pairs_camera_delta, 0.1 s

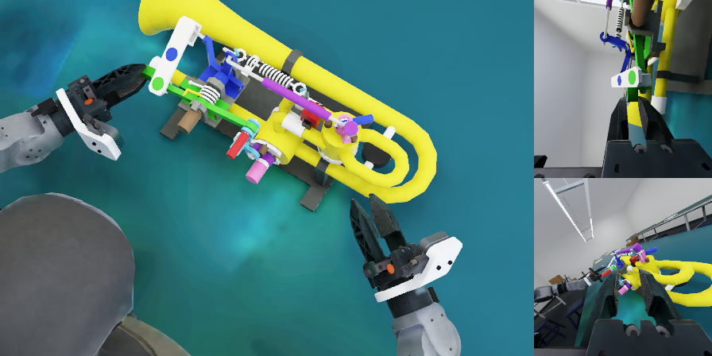R 114 33 807, -38 -90 19, 77 -20 61, 26. L -169 -137 931, 84 -51 16, 12 47 88, 13. Camera 949, 0 -36 -93

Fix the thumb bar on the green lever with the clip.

R: position x=+0 y=+0 z=+0 rotation rx=+0.1 ry=+0.0 rz=+0.0 grip=-1 | L: position x=-1 y=-7 z=-12 rotation rx=+2.4 ry=-3.7 rz=+0.4 grip=-13
